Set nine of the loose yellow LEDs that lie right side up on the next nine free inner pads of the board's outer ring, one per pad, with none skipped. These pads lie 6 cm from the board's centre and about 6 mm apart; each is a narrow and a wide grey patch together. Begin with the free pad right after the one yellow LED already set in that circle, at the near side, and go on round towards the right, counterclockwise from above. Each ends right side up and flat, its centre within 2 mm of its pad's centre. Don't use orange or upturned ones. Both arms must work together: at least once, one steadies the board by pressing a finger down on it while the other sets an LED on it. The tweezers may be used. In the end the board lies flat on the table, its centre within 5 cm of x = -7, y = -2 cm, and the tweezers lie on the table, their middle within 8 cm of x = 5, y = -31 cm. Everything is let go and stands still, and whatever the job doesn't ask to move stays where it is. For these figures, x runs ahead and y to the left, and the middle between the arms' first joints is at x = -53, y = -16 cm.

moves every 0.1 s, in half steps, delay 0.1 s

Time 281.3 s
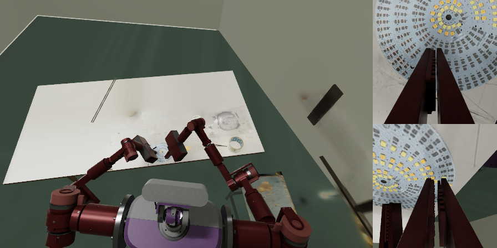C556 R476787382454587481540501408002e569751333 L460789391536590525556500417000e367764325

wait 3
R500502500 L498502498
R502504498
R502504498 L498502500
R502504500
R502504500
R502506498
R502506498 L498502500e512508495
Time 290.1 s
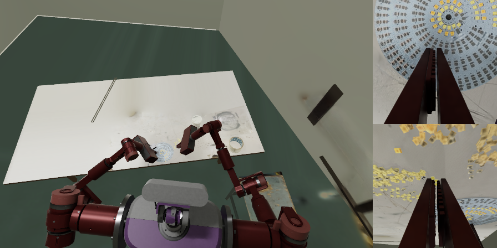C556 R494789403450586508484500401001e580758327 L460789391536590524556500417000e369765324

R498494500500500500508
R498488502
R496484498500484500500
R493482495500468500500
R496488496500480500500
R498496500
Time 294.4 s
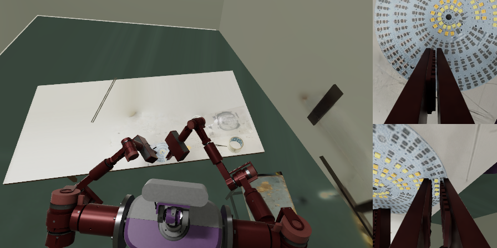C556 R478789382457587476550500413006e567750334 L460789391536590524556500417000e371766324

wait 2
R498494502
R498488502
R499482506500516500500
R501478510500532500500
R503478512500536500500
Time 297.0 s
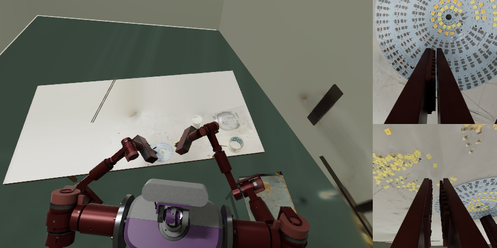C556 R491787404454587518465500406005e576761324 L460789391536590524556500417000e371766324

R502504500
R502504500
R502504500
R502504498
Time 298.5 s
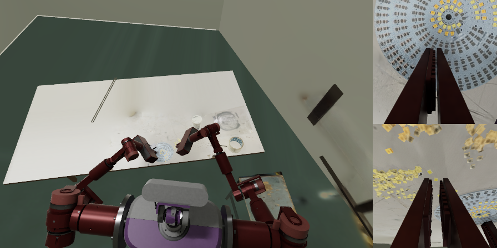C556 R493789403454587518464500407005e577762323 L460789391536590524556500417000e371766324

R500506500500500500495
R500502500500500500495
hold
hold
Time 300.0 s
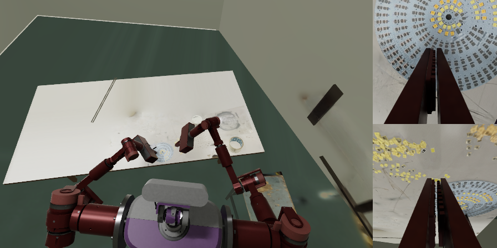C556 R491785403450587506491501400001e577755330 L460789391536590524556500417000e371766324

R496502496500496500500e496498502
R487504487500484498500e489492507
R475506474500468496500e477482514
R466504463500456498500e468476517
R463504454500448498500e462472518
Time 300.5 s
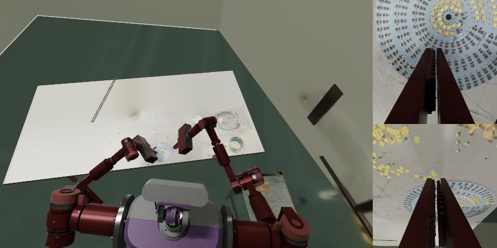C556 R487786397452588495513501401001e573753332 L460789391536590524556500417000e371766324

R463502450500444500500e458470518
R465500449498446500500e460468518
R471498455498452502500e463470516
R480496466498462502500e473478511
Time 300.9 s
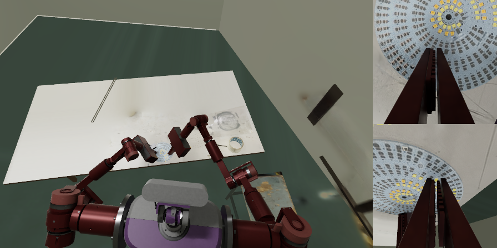C556 R480787387457588478546501411001e566748335 L460789391536590524556500417000e371766324

R488498479498478502500e483486506
R495498492500492502500e494494503
hold
hold
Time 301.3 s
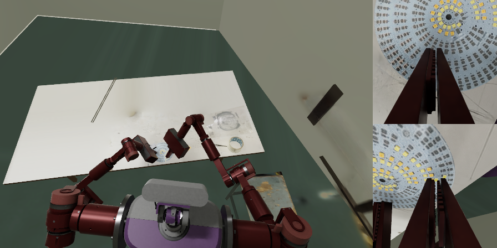C556 R478787384459587472558501419001e563745336 L460789391536590524556500417000e371766324

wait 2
R500502498
R502504498
R502504500
R502504500
R502504498
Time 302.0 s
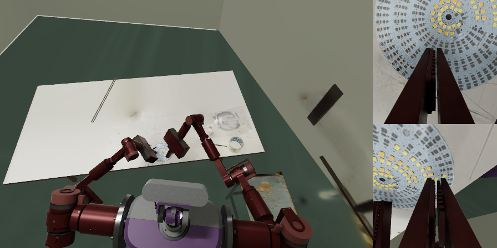C556 R478787383459587472559501419001e563745336 L460789391536590524556500417000e371766324

R502504498
R502504498
R502506500
R502504500
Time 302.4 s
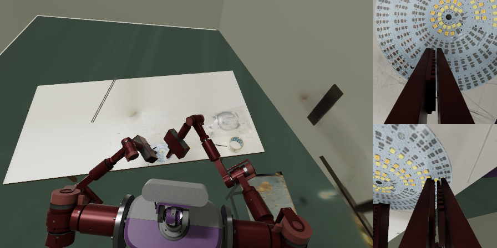C556 R478788383459587472559501419001e564746336 L460789391536590524556500417000e371766324

hold
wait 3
R502502498
R504504496
R502502496
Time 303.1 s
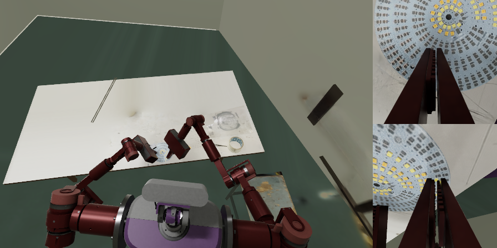C556 R479788383459587472559501419001e564746335 L460789391536590524556500417000e371766324

hold
R500500498500500500514
R502500498500500500506
hold
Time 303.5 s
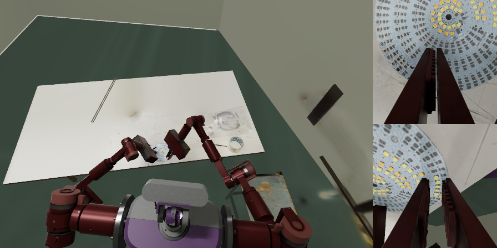C556 R479788382459587472559501419008e564747335 L460789391536590524556500417000e371766324

hold
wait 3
R498494500
R496486502
R499482508500516500500
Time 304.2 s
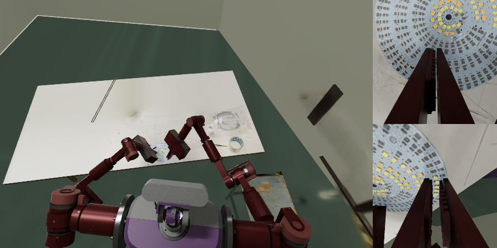C556 R479788382460587472559501419005e565747335 L460789391536590524556500417000e371766324

R501478512500532500500
R503486506500520500500
hold
hold
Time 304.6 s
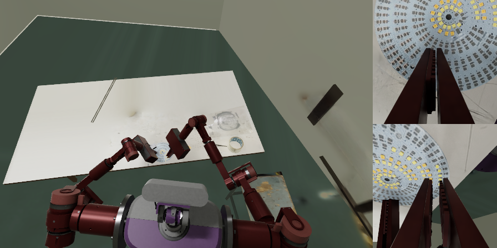C556 R479784383456587477547500412005e566749334 L460789391536590524556500417000e371766324

hold
R524506542500514500500e511498505
R576514613500540500500e531496511
R595518625500544500500e535496512
R555510565500522500500e519498506
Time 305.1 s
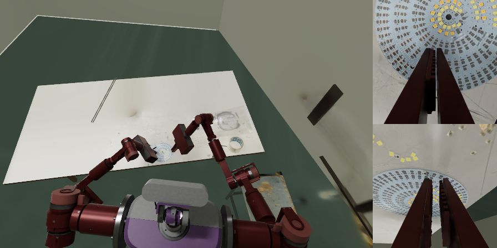C556 R489787397453587485532501405005e569749334 L460789391536590524556500417000e371766324

R511502513
hold
hold
hold
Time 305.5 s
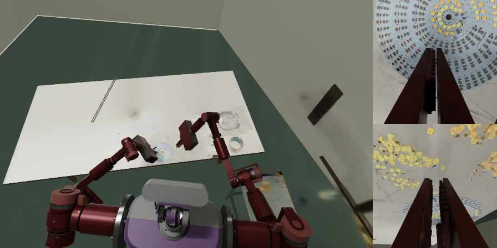C556 R493787403452587488526501403005e571749335 L460789391536590524556500417000e371766324

R502500500
R502502500
R502504500
R502506498
R502506498
R504504500
R504504500
R502504498
R502504498
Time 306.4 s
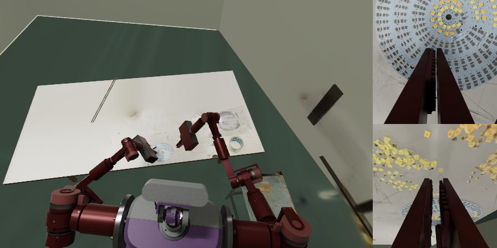C556 R493788402452587488525501403005e571749335 L460789391536590524556500417000e371766324

hold
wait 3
R502502500
R502504498
R502504498
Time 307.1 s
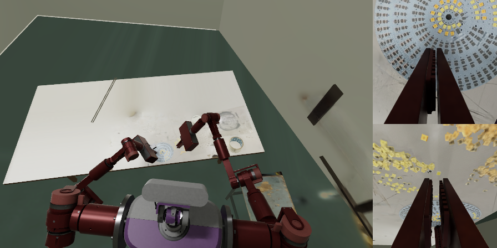C556 R494789402452587488525501403005e572749334 L460789391536590524556500417000e371766324

R502502498
R502502500
R502504500
R504502500
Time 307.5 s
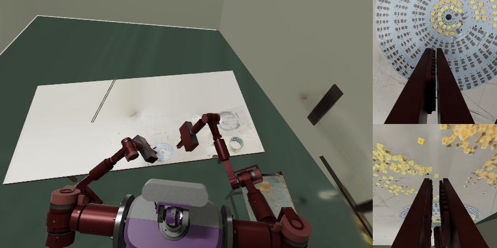C556 R494789402452587488526501403005e572750334 L460789391536590524556500417000e371766324

R504500500
R504500500
R504500500
hold
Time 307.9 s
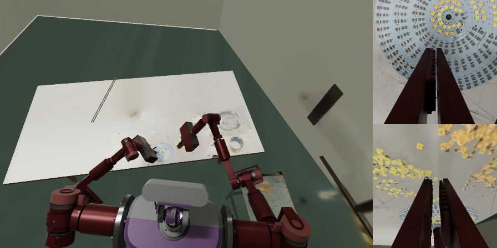C556 R495789402452587488525501403005e572750334 L460789391536590524556500417000e371766324

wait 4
R502498500
R502502500
R502504502
R502502502500500500495
R500500500500500500495
hold
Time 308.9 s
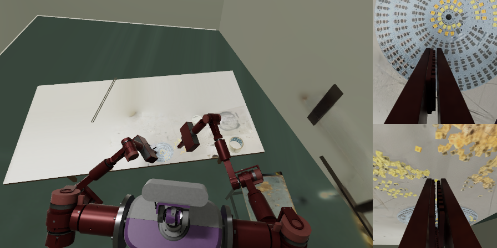C556 R495789402452587488526501403001e572749334 L460789391536590524556500417000e371766324

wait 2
R500494500500500500508
R498486502
R496484498500484500500
R493484495500468500500
R496488496500480500500
R498494498
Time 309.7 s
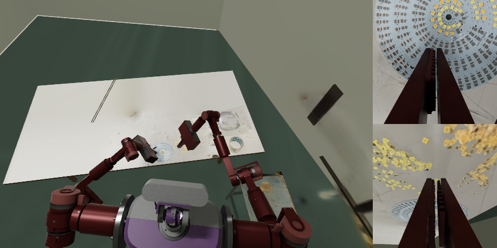C556 R495787402454587483538501407001e571746337 L460789391536590524556500417000e371766324

hold
hold
hold
R464500468500480500500e474490503
R405500403500444500500e430476501
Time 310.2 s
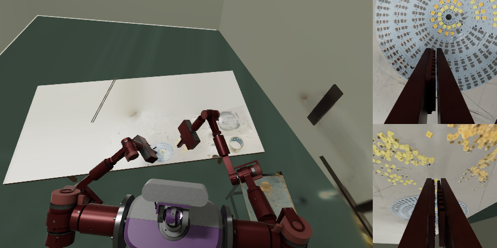C556 R492787399455587480543501410001e568744338 L460789391536590524556500417000e371766324

R398496388498438500500e421474498
R445494439498468500500e458484498
R489500487500494498500
hold
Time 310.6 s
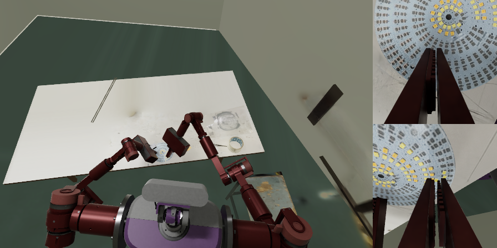C556 R478786384462586467567501425001e559742337 L460789391536590524556500417000e371766324

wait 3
R500502500
R502504500
R502504498
R502504498
R502504500
R502504500
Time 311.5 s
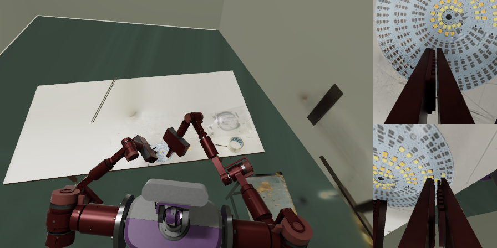C556 R479787384462587467567501425001e559742337 L460789391536590524556500417000e371766324

R502504498
R504506498
R502506500
hold
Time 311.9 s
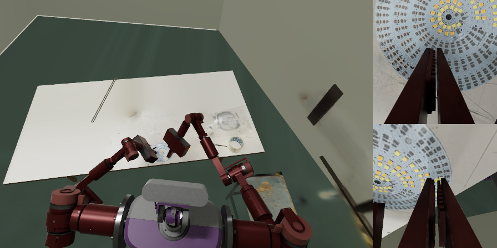C556 R479788384463587467566500425001e560743337 L460789391536590524556500417000e371766324

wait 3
R502502500
R506504499
R504504500
hold
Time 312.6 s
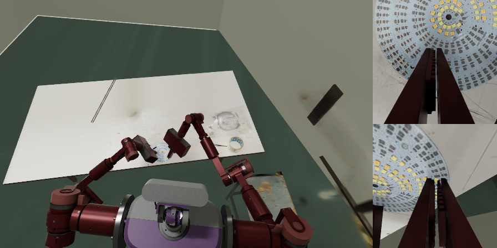C556 R480788384463587467566500425001e560743337 L460789391536590524556500417000e371766324

R500500500500500500514
R502500500500500500506
hold
hold
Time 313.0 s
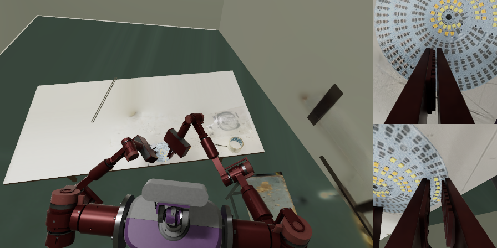C556 R480788384463587467566500425007e560743337 L460789391536590524556500417000e371766324

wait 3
R498494500
R496486500
R497480506500516500500
R499478512500532500500
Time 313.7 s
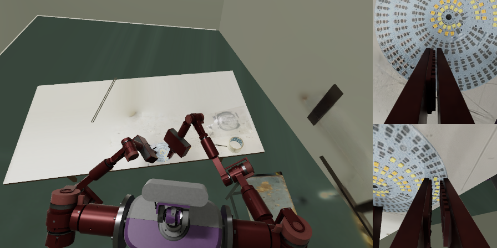C556 R480786384462587469563500422006e561744336 L460789391536590524556500417000e371766324

R501488508500520502500
hold
hold
hold
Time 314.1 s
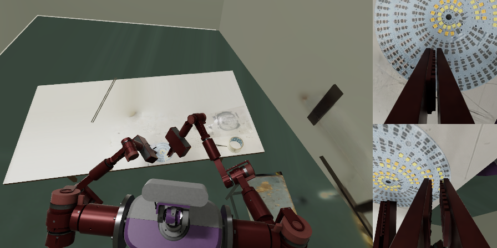C556 R480785385459587472556500417006e563746335 L460789391536590524556500417000e371766324

hold
R506504534500516500500e507496505
R518512595500548500500e519492512
R525516608500554500500e524492514
R516508557502526500500e513494509
R505502512
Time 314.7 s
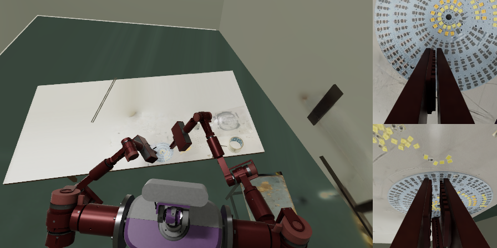C556 R483788401453587485531500405006e565745337 L460789391536590524556500417000e371766324

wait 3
R502502500
R502504500
R502504498
R502504498
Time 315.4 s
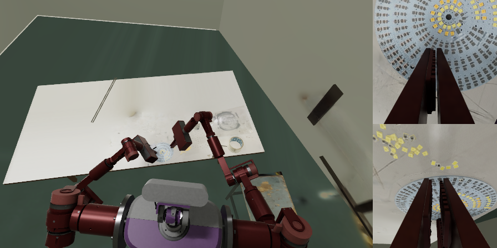C556 R484787402452587486530501405006e566745337 L460789391536590524556500417000e371766324

R502504500
R502504500
R504506498
R504506498
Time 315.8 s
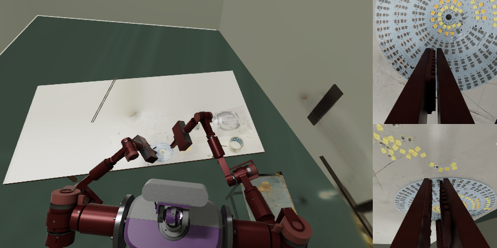C556 R484788401452587486530501405006e566745337 L460789391536590524556500417000e371766324

R502504500
hold
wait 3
R502502498
R502502498
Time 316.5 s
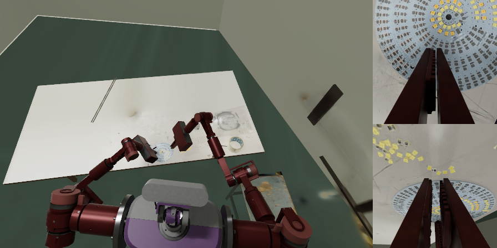C556 R484789401453587486530501405006e566746336 L460789391536590524556500417000e371766324

R504504498
R504504498
R502502498
R500502498
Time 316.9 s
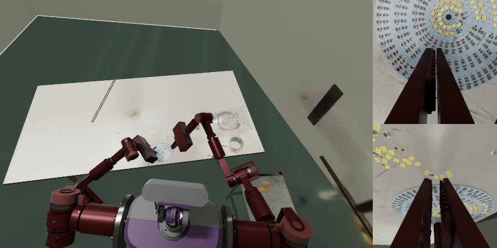C556 R485789401452587486530501405006e567746336 L460789391536590524556500417000e371766324

R502504500
R502504500
R502502500
R504500500
R504498500
R502498500
hold
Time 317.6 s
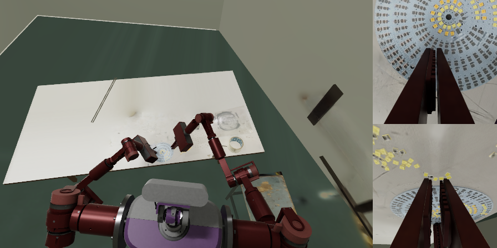C556 R485789401452587486530501405005e567747336 L460789391536590524556500417000e371766324

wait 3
R502500500
R504498502
R502502502
R498506500
R498504500500500500495
R500500500500500500495
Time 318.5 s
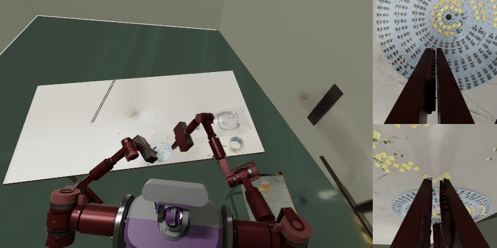C556 R486789401452587485530501405002e568747336 L460789391536590524556500417000e371766324

hold
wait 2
R498494500498500500508
R498488502
R498484498500484500500
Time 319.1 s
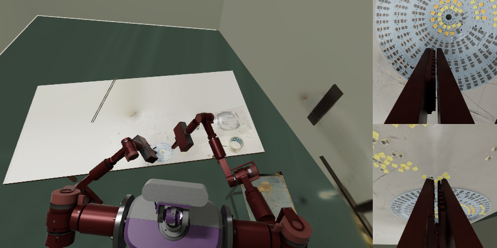C556 R486789401452586485530500405002e567746336 L460789391536590524556500417000e371766324

R497482492502468500500
R496488496500480500500
R498496500
hold
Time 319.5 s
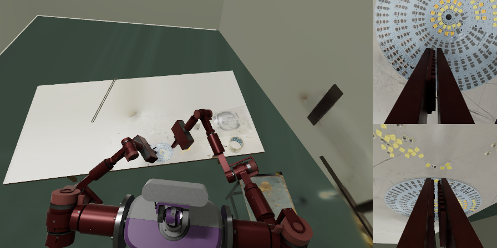C556 R486787401455587480543501410002e565741340 L460789391536590524556500417000e371766324

hold
hold
R497500492500494500500e494498501
R489500471502476498500e478492498
R481498450502460498500e462486498
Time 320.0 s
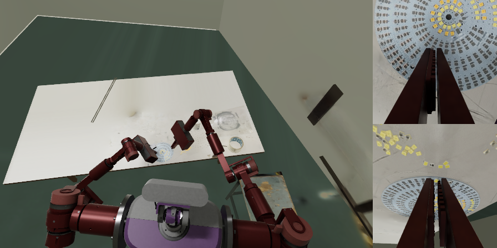C556 R485787399456587477547501412002e564741340 L460789391536590524556500417000e371766324

R475496438500454500500e455482497
R478496440498456500500e457484494
R486496459498470500500e470488497
R494498485498488500500e488494499
